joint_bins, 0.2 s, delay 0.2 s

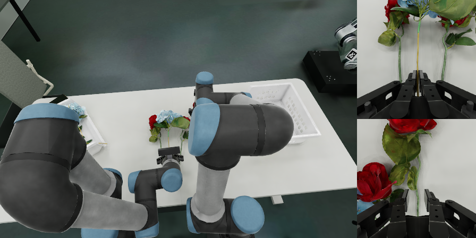R joints -187 -75 116 -125 -90 6, 494 -173 77, -10 2 -99, -22 -98 1, 26. L joints -267 -90 156 -157 -47 -89, 315 5 67, 68 3 -73, 4 -100 0, 4. Camera -99 -19 976, 57 -4 -82, -9 -100 -2

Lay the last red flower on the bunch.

128 131 130 123 128 128 95 128 128 128 128 128 128 0
